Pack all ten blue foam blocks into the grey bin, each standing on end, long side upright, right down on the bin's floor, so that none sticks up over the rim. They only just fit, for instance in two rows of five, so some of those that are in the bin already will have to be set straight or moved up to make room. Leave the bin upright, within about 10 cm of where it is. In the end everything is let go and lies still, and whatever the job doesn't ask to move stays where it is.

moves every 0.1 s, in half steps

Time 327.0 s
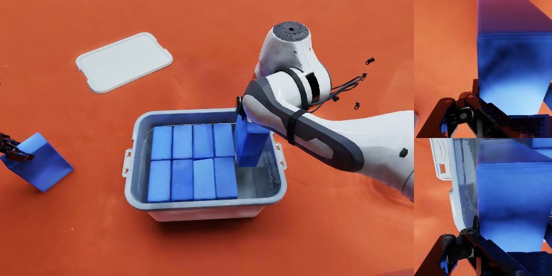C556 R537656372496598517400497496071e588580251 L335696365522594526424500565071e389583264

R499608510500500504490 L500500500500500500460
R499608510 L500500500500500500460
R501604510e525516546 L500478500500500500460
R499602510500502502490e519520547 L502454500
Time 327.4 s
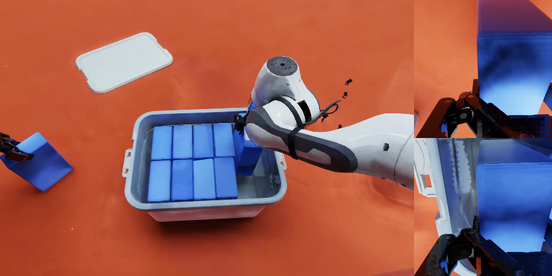C556 R537678374495598517400495495071e595583260 L335695365522594526424500565071e389583264

R497582508 L518410497500498500490
R498564506 L532384492500496500490
R500540506 L557376488502492500490
R500532502 L573384483502488500490
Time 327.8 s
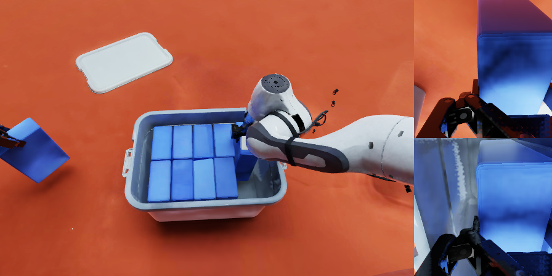C556 R536693375494598517400494496071e597586268 L344670364522593529421499562071e390579247

R502516502502500500514 L589398482502488500490
R502508502502500500508 L593402482502486500490
R504504500500502500508 L599410479502486500490
R508504499 L605414479502486500490
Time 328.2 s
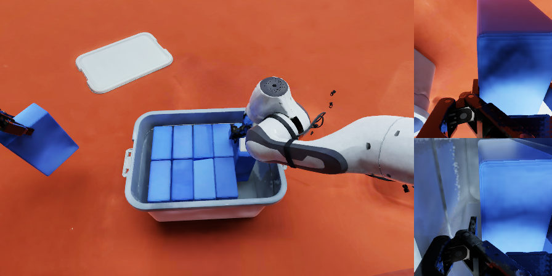C556 R535694375493598518400494495078e597587268 L364650361520592533416499554071e392577227

R510480499 L611420481502484500490
R510458499 L611424481502484500490
R505418484 L615432480502486500490
R496402464496500496500 L617436478502486500490
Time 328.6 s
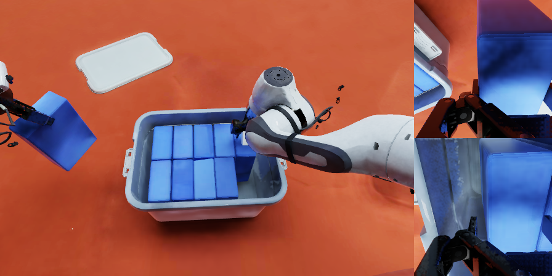C556 R536683374494598518400495496079e593584261 L388634357517592536411498545071e395579215

R515400431494500496509 L619442480502484500490
R542408413494502496509 L623446480502484500490
R593434416496502498506 L625454482500484500490
R607452425496500500500 L625456482500484500490
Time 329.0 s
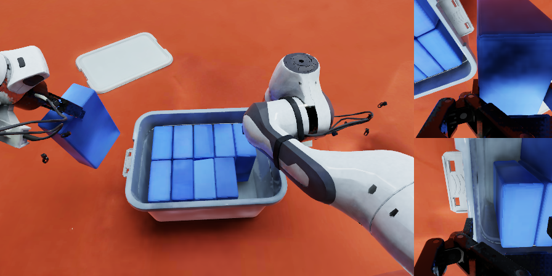C556 R548666359498599515400499497087e574579234 L415623353513591539406498535071e399581209

R629470443494500504500e481504425 L627460482500484500490
R633482455494498504500e505500452 L629464481500486500490
R629482455 L631474481498486500490
R627480453 L631478485498486500490
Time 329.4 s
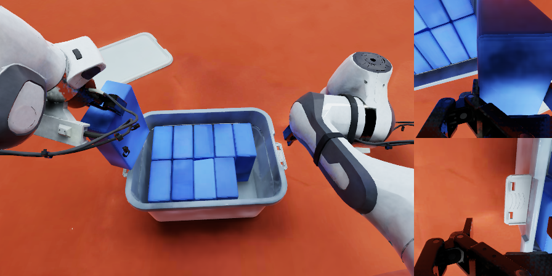C556 R577661349497599512400498496087e571580223 L443617349509591540403499525071e403581209

R615482456 L633486487498486500490
R604486463496500502500 L633488485498486500490
R570486471 L633494485498486500490
R549486477 L633498487498486500490
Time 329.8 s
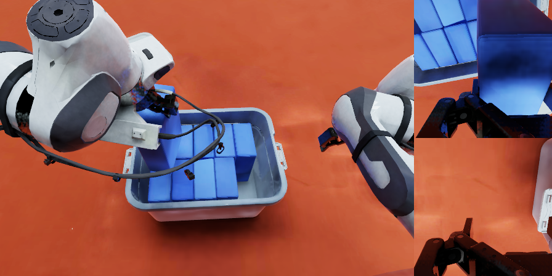C556 R595658343496599510400497496087e571580219 L468616345507592539401500517071e408579215

R517494487 L632504489496486500490
R504500494 L634506489496486502490
R498504498 L634508489496486502490
L636510489496488502490
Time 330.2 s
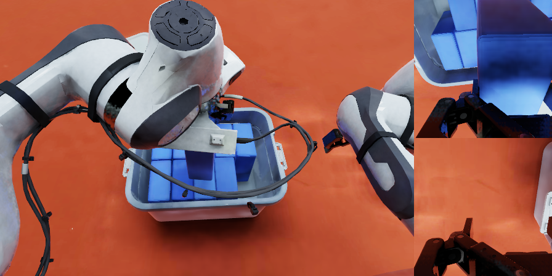C556 R597657342497599510400497496087e571581218 L500619341502593537400500507071e415578234

L634510489496488502490
L634508491498486500490
L622506492498486500490
L608506491498488502490
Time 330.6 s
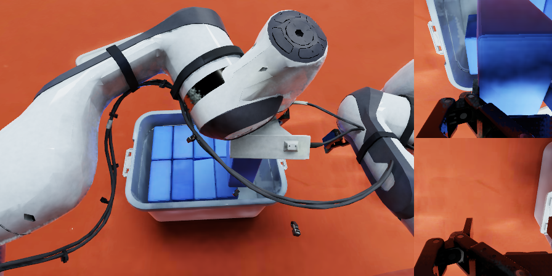C556 R597657341496599510400497496087e571581218 L527622338499594535400500499071e423584259

L572500495498492502490
L550496497500494502490
L516492501
L506494500
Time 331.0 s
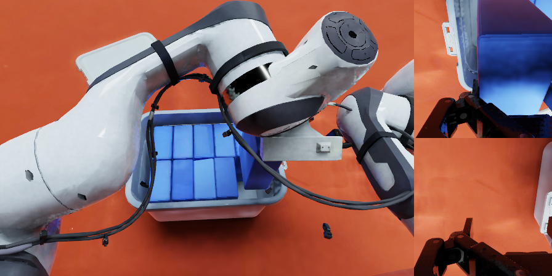C556 R597657342496599510400497496087e570581218 L536622337497594534400498495071e433591267

hold
L498498504
hold
hold
L500524502
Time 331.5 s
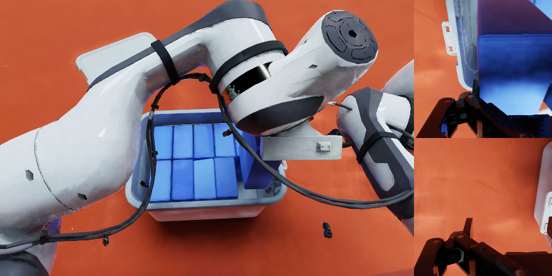C556 R597657341496599510400497496087e570581218 L536623338497594534400498495071e433591267

L500548500
L500576500
L500582500
L500588498502500500490
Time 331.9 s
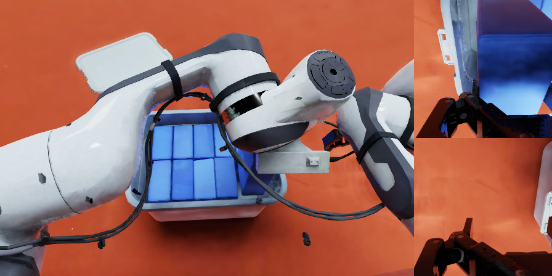C556 R597657341496599510400497496087e570581218 L536637338496594534400498495071e430589267

L502590498
L502602502
L500610506502500502490
L502618506
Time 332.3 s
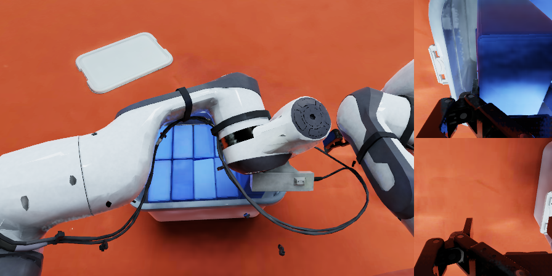C556 R597657341496599510400497496087e570581218 L536659338495594535400496495071e429589268

L506620504500500502490
L504616504
L502616506500498502490
L502598504
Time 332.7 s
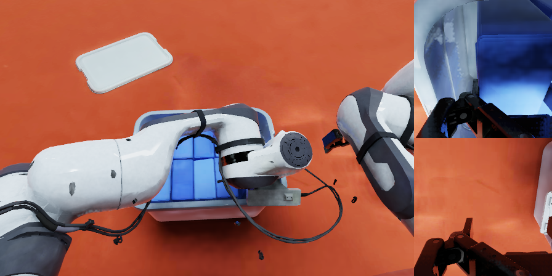C556 R597657341496599510400497496087e570581218 L536684338493594534400495495071e432593273

L502580502
L500550504
L498536502
L500516502502500500514
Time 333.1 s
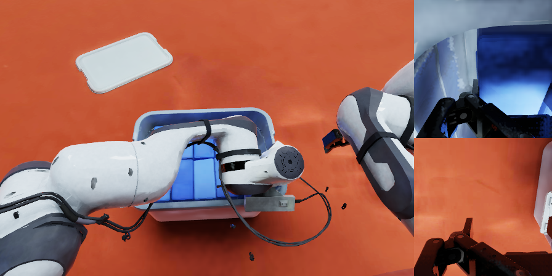C556 R597657341496599510400497496087e570581218 L536694339493594534400494495071e434596276

L500506500502500500508
L500500500500500500508
hold
L500484500
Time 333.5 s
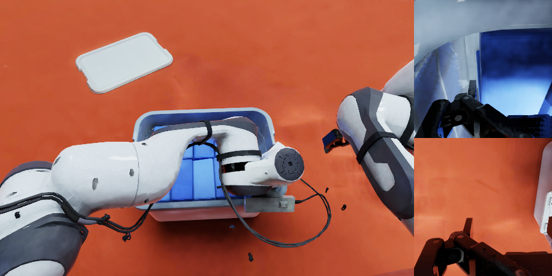C556 R597657341496599510400497496087e570581218 L536694339493593535400495495079e434596276

L500464498
L496432494
L489418489
L470402478500500500510
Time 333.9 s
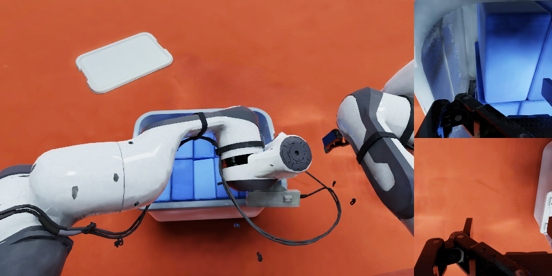C556 R597657341496599510400497496087e570581218 L535680338493593535400495495080e431592270

L454396469498500500510
L454404465498500500507
L466418470
L481450481
